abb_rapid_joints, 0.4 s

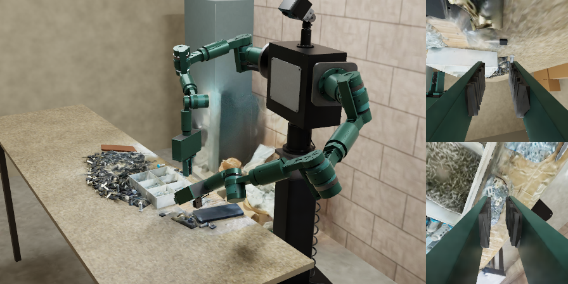R joints -11 90 -9 -66 -96 -76 -47, 416 -84 60, 0 0 -100, -77 -64 0, 16. L joints 20 38 12 -84 43 -12 65, 528 202 94, 35 -74 -58, 91 42 2, 26. Camera 947 1676 862, -32 -88 -34, -94 34 0
T_ROB_R: MoveAbsJ [-11.0,90.2,-9.2,-66.1,-96.2,-76.1,-46.8], vmax, fine, tool0;
T_ROB_R: g_MoveTo 15.7;
T_ROB_L: MoveAbsJ [20.3,38.5,11.8,-84.1,42.5,-12.3,65.5], vmax, fine, tool0;
T_ROB_L: g_MoveTo 25.5;

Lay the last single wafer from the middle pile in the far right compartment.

T_ROB_R: MoveAbsJ [-12.5,91.3,-9.3,-62.6,-96.8,-75.5,-48.9], vmax, fine, tool0;
T_ROB_R: g_MoveTo 16.3;
T_ROB_L: g_MoveTo 26.5;
